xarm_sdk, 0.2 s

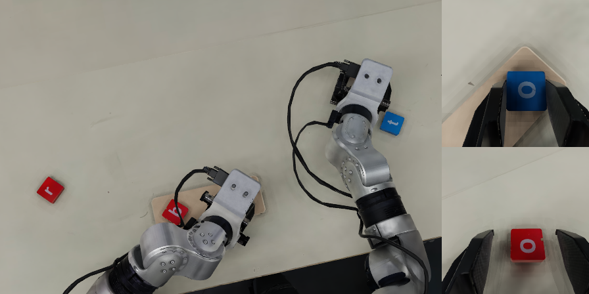R 417 -317 29, 74 -48 -47, -54 -84 0, 55. L 259 -64 35, 46 -48 -74, -72 -70 0, 32. Camera 108 0 1013, 24 -5 -97, -21 -98 0
right.set_servo_cartesian([417.2, -316.8, 28.6, -179.8, -61.8, -33.1])
right.set_gripper_position(572)
left.set_servo_cartesian([258.8, -63.9, 34.9, 179.6, -41.9, -45.4])
left.set_gripper_position(327)

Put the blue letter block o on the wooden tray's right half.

right.set_servo_cartesian([419.5, -320.6, 14.1, -181.0, -61.3, -31.9])
right.set_gripper_position(576)
left.set_servo_cartesian([263.9, -66.0, 25.5, 179.8, -41.9, -45.2])
left.set_gripper_position(184)
